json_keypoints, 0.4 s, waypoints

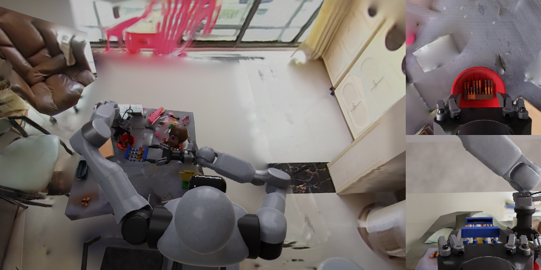R 378 308 240, 0 100 0, 100 0 0, 71. L 538 505 66, -1 1 -100, -91 42 1, 67. Camera -130 -1 1291, 52 3 -86, 8 -100 1
{"right": {"points": [377.6, 187.7, 239.5, 332.4, 307.8, 240.3, 423.2, 307.6, 239.9]}, "left": {"points": [538.8, 503.8, 185.6, 498.8, 522.9, 66.0, 577.4, 486.6, 65.2]}}

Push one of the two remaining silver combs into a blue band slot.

{"right": {"points": [377.8, 187.7, 239.4, 340.6, 307.7, 240.1, 415.3, 307.6, 239.8]}, "left": {"points": [489.2, 500.2, 210.5, 452.2, 520.8, 90.3, 527.8, 479.8, 90.7]}}
